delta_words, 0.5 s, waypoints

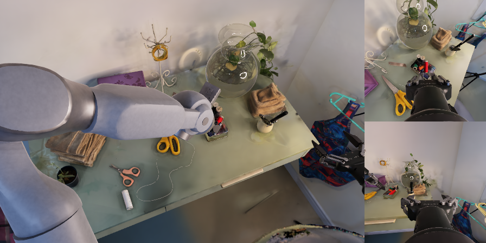R 425 717 395, -29 26 92, 95 0 30, 102. L 97 770 460, 28 87 41, 83 0 -56, 28. Camera 846, 0 85 53, 100 0 0

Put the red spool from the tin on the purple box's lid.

L right 15 down 45 away 20 cw 1 close 1
